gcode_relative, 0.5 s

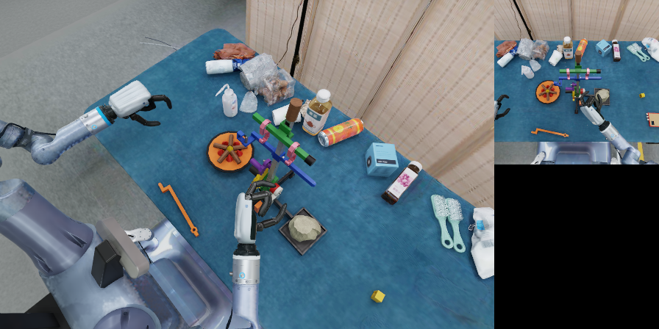R 399 -95 225, 94 -15 -30, 23 94 24, 44, tips -9 93 122, -22 129 145, -24 79 88, -41 80 80, -57 82 66. L 356 330 170, 47 -46 -76, 84 -2 54, 52, tips 2 91 129, 19 133 151, 19 78 80, 37 82 73, 54 83 64. Camera 181 -221 850, 32 34 -89, 73 -68 0

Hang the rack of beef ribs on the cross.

T1 G91 G1 X-12.4 Y-60.7 Z-23.2 A8.4 B9.5 C-6.0 S60.2
T1 M100 (thumb) -0.7 -1.7 2.7
T1 M100 (index) -0.1 3.8 0.5
T2 G91 G1 X0.0 Y0.0 Z0.0 A0.0 B0.0 C0.0 S49.9
